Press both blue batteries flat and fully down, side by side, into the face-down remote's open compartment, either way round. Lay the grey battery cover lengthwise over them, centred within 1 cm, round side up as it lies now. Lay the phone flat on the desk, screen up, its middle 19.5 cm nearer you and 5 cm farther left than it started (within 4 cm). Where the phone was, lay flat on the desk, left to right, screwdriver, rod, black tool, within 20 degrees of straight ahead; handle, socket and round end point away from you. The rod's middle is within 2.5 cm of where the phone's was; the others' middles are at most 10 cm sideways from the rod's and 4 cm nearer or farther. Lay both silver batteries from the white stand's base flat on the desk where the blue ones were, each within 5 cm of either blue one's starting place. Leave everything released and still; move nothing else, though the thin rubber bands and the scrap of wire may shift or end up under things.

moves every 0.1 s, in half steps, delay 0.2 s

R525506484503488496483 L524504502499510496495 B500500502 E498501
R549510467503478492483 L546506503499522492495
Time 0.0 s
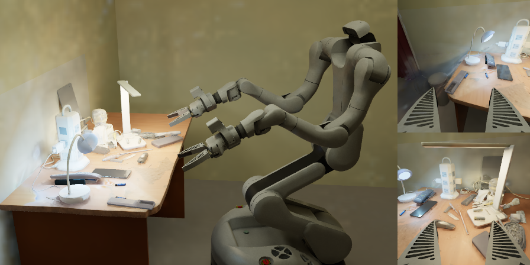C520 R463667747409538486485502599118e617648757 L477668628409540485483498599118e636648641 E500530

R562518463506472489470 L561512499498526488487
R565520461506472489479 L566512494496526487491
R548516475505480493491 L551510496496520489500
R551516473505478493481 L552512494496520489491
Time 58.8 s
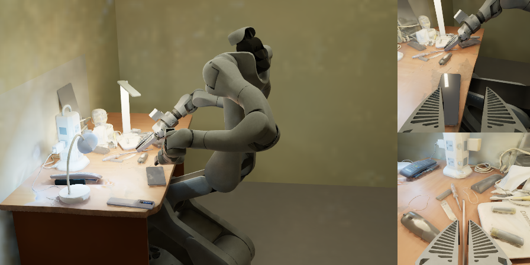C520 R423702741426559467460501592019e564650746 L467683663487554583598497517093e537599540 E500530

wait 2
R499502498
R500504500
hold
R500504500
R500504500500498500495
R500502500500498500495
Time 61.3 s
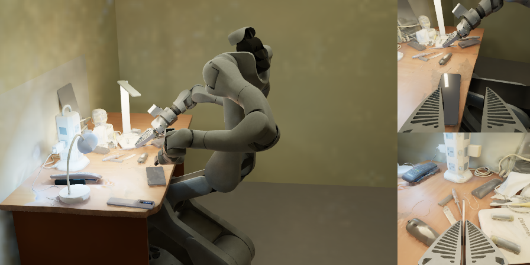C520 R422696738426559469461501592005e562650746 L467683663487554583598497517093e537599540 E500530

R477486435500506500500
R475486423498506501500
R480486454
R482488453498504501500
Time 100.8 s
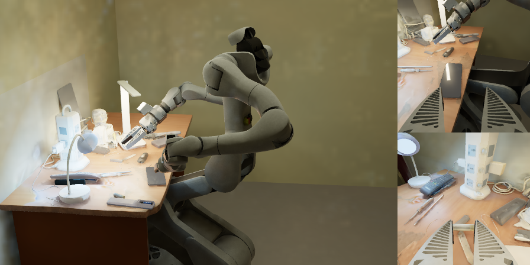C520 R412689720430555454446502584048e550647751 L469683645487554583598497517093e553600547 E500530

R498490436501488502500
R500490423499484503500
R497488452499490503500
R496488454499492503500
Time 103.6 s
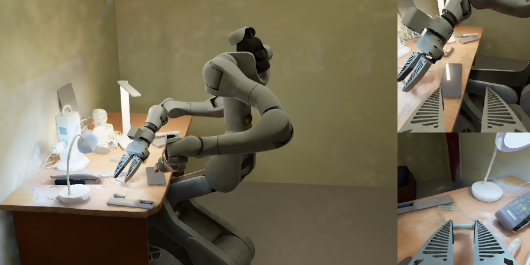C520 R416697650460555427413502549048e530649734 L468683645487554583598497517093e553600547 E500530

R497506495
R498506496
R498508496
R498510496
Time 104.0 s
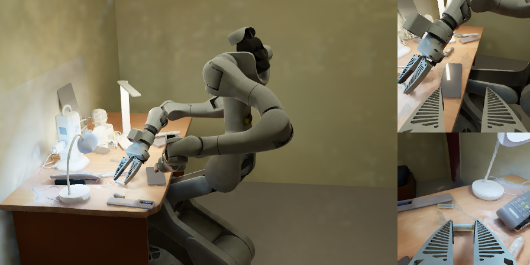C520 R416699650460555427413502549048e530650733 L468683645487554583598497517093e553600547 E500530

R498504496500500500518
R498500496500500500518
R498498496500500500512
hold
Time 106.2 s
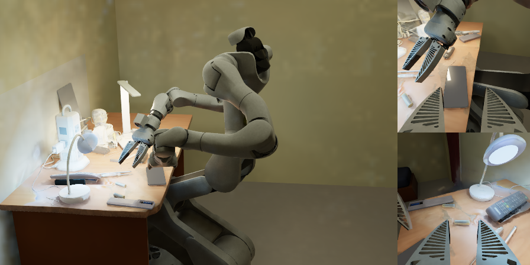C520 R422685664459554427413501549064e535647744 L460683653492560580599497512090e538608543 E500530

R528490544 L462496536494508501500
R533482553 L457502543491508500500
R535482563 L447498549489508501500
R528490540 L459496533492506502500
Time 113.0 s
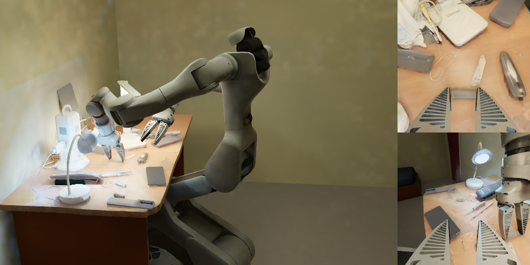C520 R440675700460555427413502549064e557637764 L403703714513589544597497477057e431601608 E500530

L500500500500500500495
L500500500500500500495
L500500500500500500506
hold
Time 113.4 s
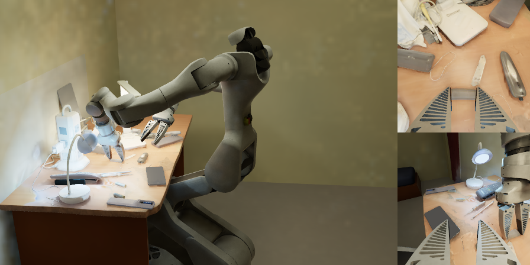C520 R440675700460555427413502549064e557637764 L403703714513589544597497477055e431601608 E500530

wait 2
L502472499
L503444496
L510446472
L520464449
L522484443
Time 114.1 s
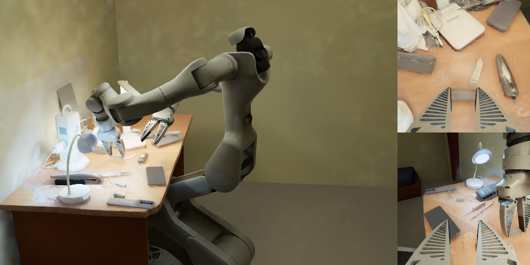C520 R440675700460555427413502549064e557637764 L404697713513589544597497477055e431599606 E500530

L522494439
L525498432
L529500426
L518504449
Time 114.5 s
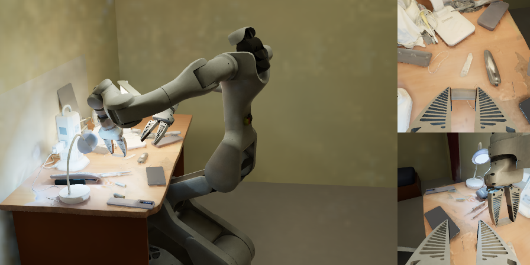C520 R440675700460555427413502549064e557637764 L409692701513588545597498476055e433596593 E500530

L518502449
L525498441
L528500429
L519502451
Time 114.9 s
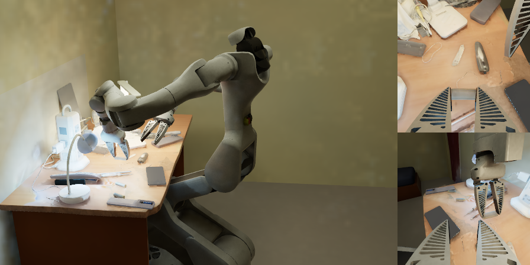C520 R440675700460555427413502549064e557637764 L413691692513589545597498477055e437595583 E500530

L519502451
L526496443
L531498429
L519502454
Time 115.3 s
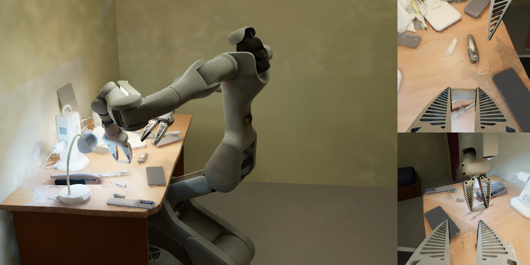C520 R440675700460555427413502549064e557637764 L418690681513589545597497477055e442591573 E500530

L518502452
L526498443
L530500428
L519502451
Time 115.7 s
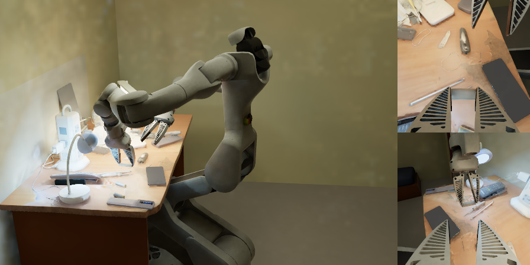C520 R440675700460555427413502549064e557637764 L422690671513589545597497477055e448585565 E500530

L528512447498498496500
L540510438
L562528408496498493500e591544441
L562534413495498491500e580550446
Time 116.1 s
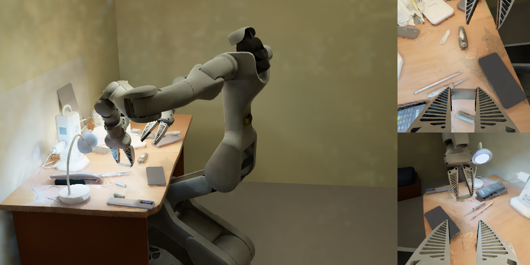C520 R440675700460555427413502549064e557637764 L422686664510588546597501477055e456580559 E500530

L569532395495496491500e599568434
L571532378494496489500e613570427
L573534369494494489500e620558427
L563534397494494489500e588532449
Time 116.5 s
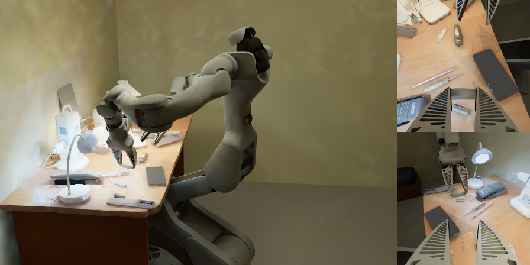C520 R440675700460555427413502549064e557637764 L427685655510588547597502476055e468587551 E500530

L562536417494496489500e572514462
L547518430
L545514431
L532510458
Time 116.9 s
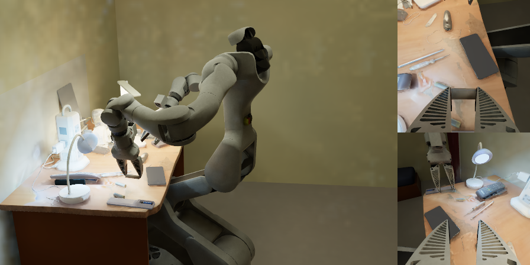C520 R440675700460555427413502549064e557637764 L435688639511589544598499478055e482592543 E500530

L529508457e541474483
L526504443e552464479
L545514431
L532512454
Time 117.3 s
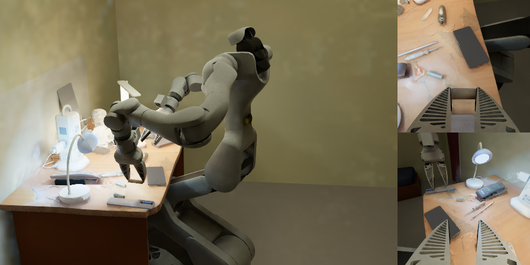C520 R440675700460555427413502549064e557637764 L439688629511589544598499478055e493592539 E500530

L523508458
L520504453e537464489
L522504452e536456490
L529510460
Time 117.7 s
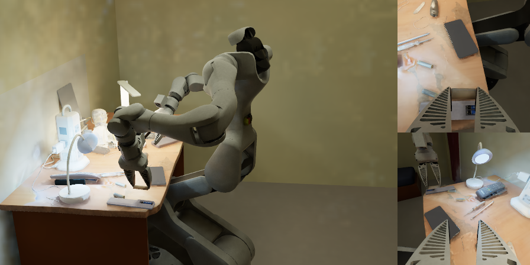C520 R440675700460555427413502549064e557637764 L445689619512589544598498478055e502589536 E500530

L520506469
L510502481
L504508486
L503514489
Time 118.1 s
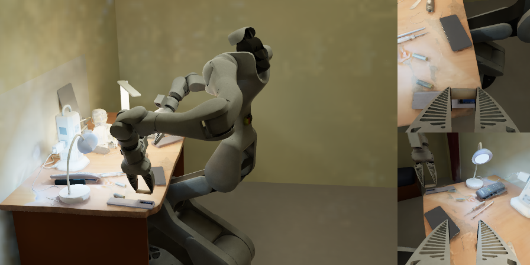C520 R440675700460555427413502549064e557637764 L449690612513589544598497478055e507584535 E500530

L503516489e502490499
L502514490e502490499
L505512493
L504512495
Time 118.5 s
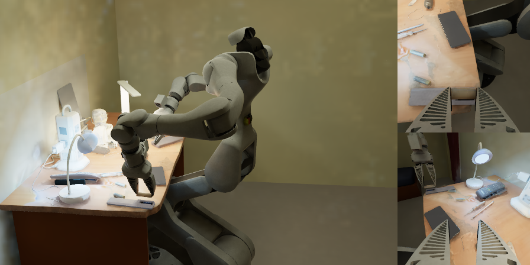C520 R440675700460555427413502549064e557637764 L449693609512589544598497478055e508584534 E500530

L503512494
L499508494
L498504496
hold
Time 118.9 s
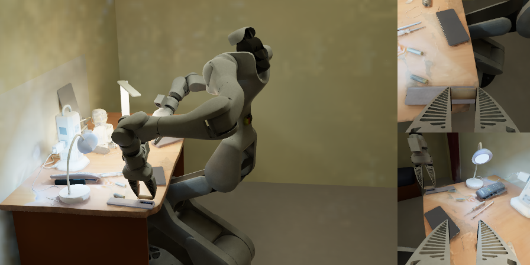C520 R440675700460555427413502549064e557637764 L450694609513589544598497478055e509583534 E500530

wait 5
L500506500500498500500
L500512500
L497510499500496500500
L497508499
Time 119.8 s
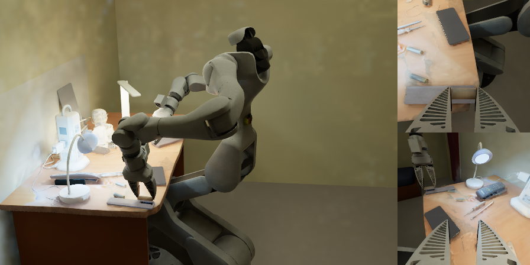C520 R440675700460555427413502549064e557637764 L450695608512589544598497479055e509583534 E500530

L498510501
L497508499500500500516
L497502499500500500516
L498498501500500500511
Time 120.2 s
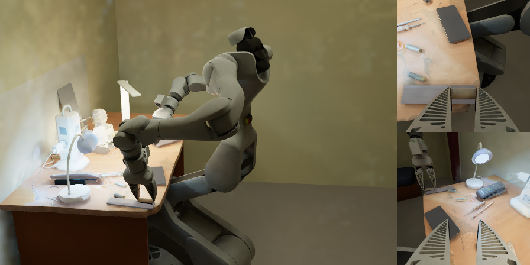C520 R440675700460555427413502549064e557637764 L450697608512589545598497480057e509584534 E500530

hold
hold
hold
hold
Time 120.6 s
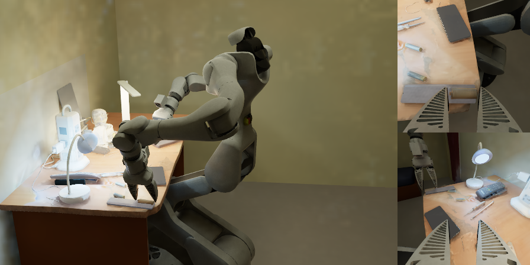C520 R440675700460555427413502549064e558636765 L450698608512589545598497480069e508584534 E500530

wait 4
R522498520 L499480523504500500500
R544494540 L498458544509500500500
R538500530 L500468534508500498500
R536506526 L500488543510500497496
R542502532 L500496564514498497500
R550506539 L495496573515498499500
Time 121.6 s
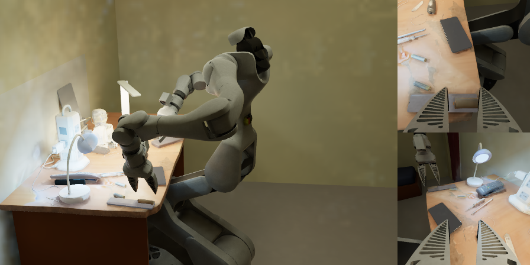C520 R447674707459554427413501549064e565633767 L450692616513586550598497480068e507585535 E500530

R535508522 L494496544509500500500
R531512520 L496494548510500497500
R533508528 L498496564514498497500
R539512536 L494496574515498499500
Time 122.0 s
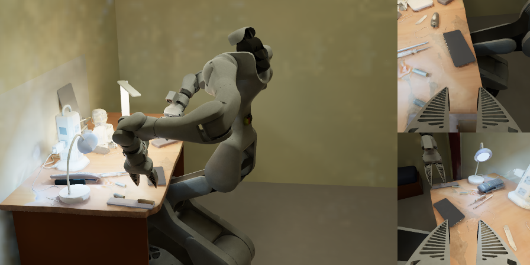C520 R453674712459555427413501549064e572629769 L450691626514582556598497480065e504587535 E500530

R527512522 L494496544509498500500
R513510507 L492496545508500498495
L494496562512498496495e463502511
L491494573512498498500
